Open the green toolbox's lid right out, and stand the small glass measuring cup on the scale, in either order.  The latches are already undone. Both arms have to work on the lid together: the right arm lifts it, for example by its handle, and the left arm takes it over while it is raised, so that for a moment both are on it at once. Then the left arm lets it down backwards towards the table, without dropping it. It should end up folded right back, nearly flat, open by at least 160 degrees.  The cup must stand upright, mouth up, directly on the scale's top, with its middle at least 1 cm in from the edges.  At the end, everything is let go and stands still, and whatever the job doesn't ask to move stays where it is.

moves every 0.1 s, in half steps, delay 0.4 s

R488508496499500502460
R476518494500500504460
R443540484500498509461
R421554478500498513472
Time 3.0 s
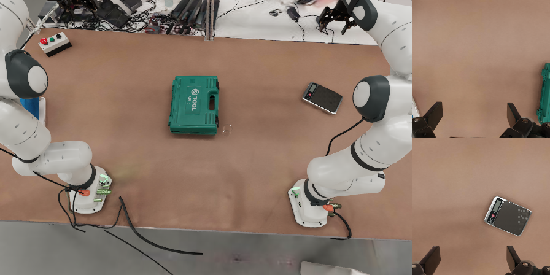C566 R636692456501600500599499486088e629636337 L376686465502600499600498499088e366634348

R403566471501498516482
R401568474501496516493
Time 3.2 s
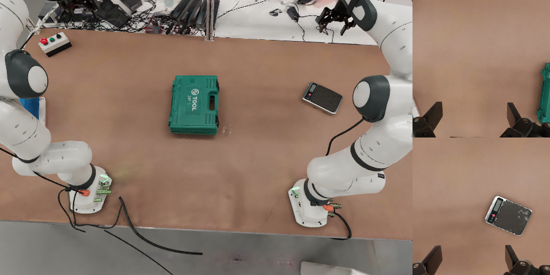C566 R635693456500600499599500486079e629636336 L376686465502600499600498499088e366634348

R400570472501496516500
R398570471500498518500
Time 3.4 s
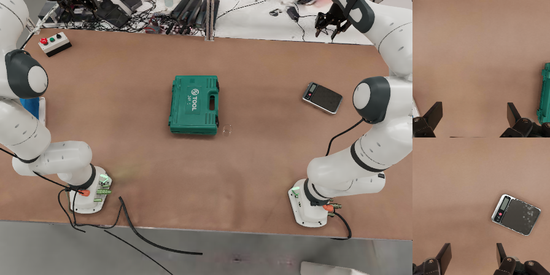C566 R628698454496600499599503486058e628635335 L376686465502600499600498499088e366634348

R400570472500498518500
R402570472500498518500
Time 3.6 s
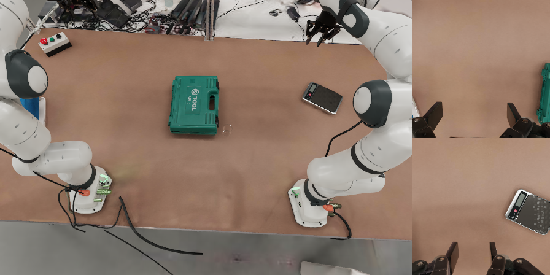C566 R618705451490600499599509488045e627634332 L376686465502600499600498499088e366634348

R399570473501496516500
R399570473501496516500
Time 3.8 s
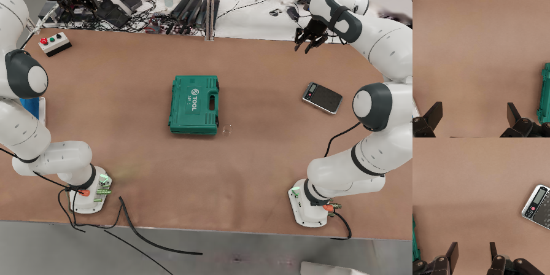C566 R604714448483598498598517489046e625633330 L376686465502600499600498499088e366634348

R399570473500498518500
R400570476500498518500
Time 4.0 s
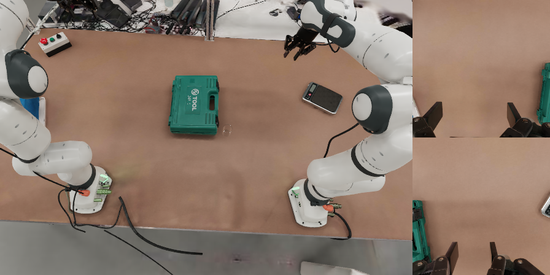C566 R594722445476597497597523490046e624633329 L376686465502600499600498499088e366634348

R402572477500498518500
R398572475500496518500
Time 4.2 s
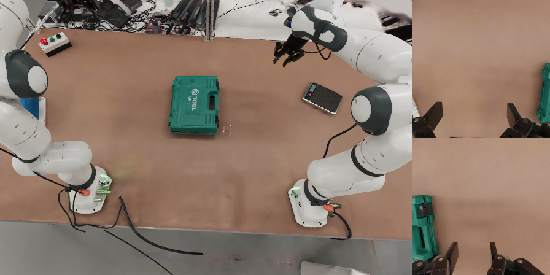C566 R586727442472596496596527491046e623633329 L376686465502600499600498499088e366634348

R398572475500496518500
R400570476500498518500
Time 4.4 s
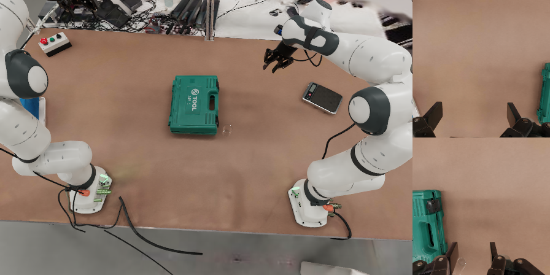C566 R575734439466594496594533492046e621633331 L376686465502600499600498499088e366634348

R399568478500498518500
R398568475500498518500
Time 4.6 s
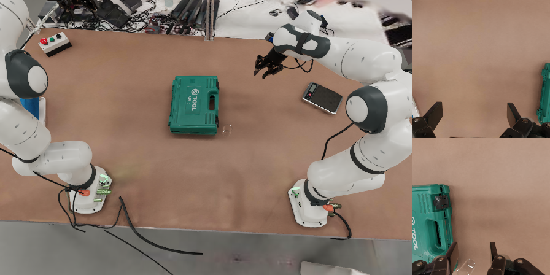C566 R562744436459591494591541493046e620635334 L376686465502600499600498499088e366634348

R413558481502498514500
R427550485503498513500
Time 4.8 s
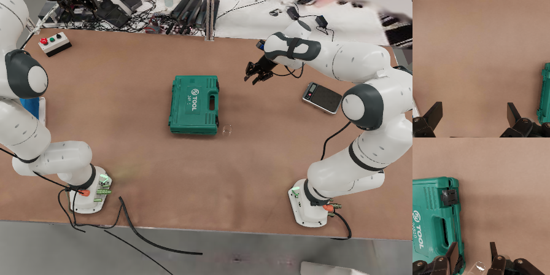C566 R554750434455589494589545494046e618636337 L376686465502600499600498499088e366634348

R454530493500498509500
R471518496499498506500
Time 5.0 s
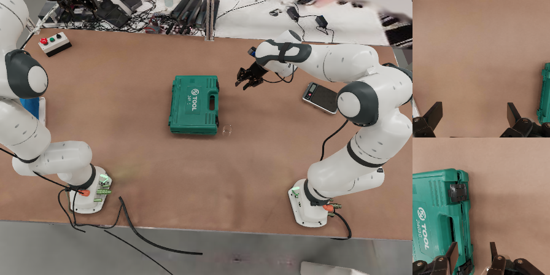C566 R543757431449586493586551494046e616639342 L376686465502600499600498499088e366634348

R490504502
R493498501
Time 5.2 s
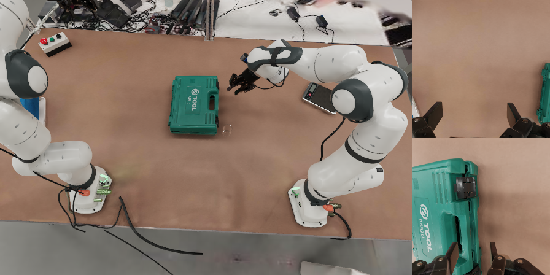C566 R534763428445583493584555495046e614641346 L376686465502600499600498499088e366634348

hold
hold
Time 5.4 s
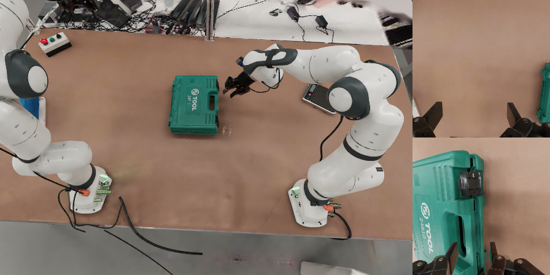C566 R530766427443582492582557495046e613643349 L376686465502600499600498499088e366634348

hold
R490508502
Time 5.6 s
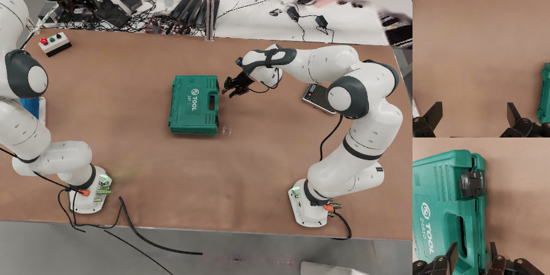C566 R529767427442581492582557496046e613644349 L376686465502600499600498499088e366634348

R480518503
R463540506500496500500
R452554507
R455554504
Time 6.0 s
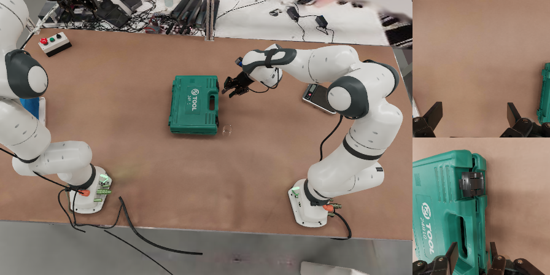C566 R529767427442581492582557496046e613644350 L376686465502600499600498499088e366634348

R466546501502498501500
R480526499
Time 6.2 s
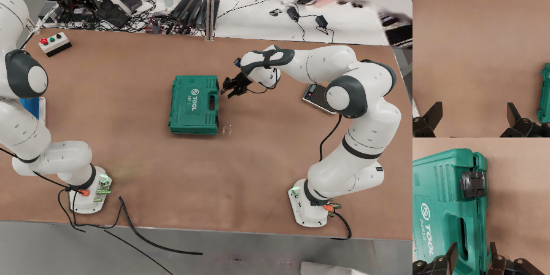C566 R526769427442581491582558496046e612646352 L376686465502600499600498499088e366634348

R486518502
R493510501500500500460
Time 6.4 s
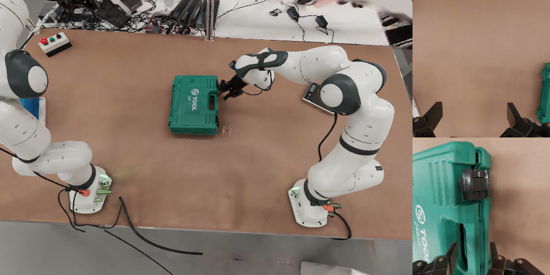C566 R521775428442581490582558497046e610650356 L376686465502600499600498499088e366634348

R496504500501500498460
R499500502501500498460
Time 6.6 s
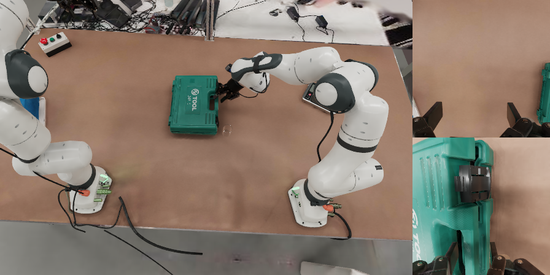C566 R518779427442581490582558498046e608653359 L376686465502600499600498499088e366634348

R501500503500500500467
R501498503500500500467
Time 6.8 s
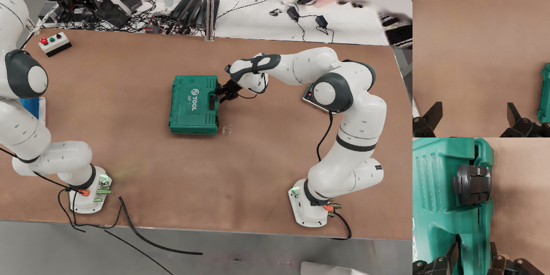C566 R517781427442581490581558498044e608654360 L376686465502600499600498499088e366634348

R501498503500500500467
R499486502
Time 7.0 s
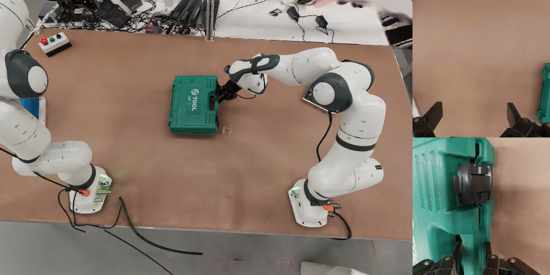C566 R517781427442581490582558498033e607654360 L376686465502600499600498499088e366634348

R497472501
R493450501 L510504494501500498462
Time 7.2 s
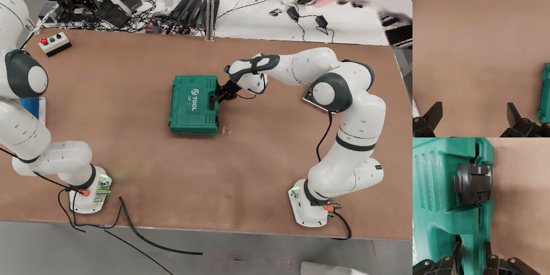C566 R517781427442581490582558498033e607654360 L376686465502600499600498499088e366634348

R488434501 L520506488502500496462
R481424502 L546516467504498488464
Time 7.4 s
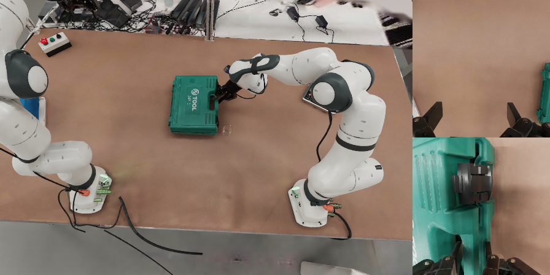C566 R517781427442581490582558498033e607654360 L376686465502600499600498499088e366634348

R475424501 L564522454505498485474
R463416502500500500514 L582530441507498481483
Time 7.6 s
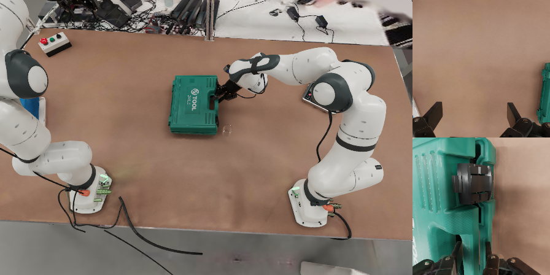C566 R517779427443581490582557498033e607653359 L376687465502600499600498499087e366634348

R453410501 L590532438507498481493
R439408500 L591534436508498479500
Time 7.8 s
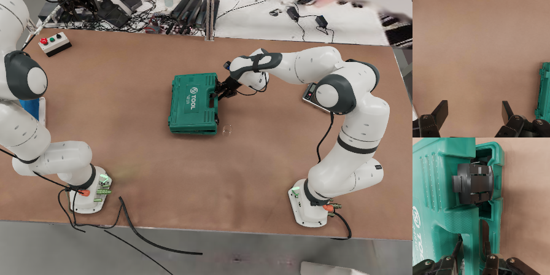C566 R516773427443581490582557498032e608650356 L379687463504600500600496499071e367633345

R436414501499500502494 L588534437508496479500
R432424501499500502485 L588534437509496478500
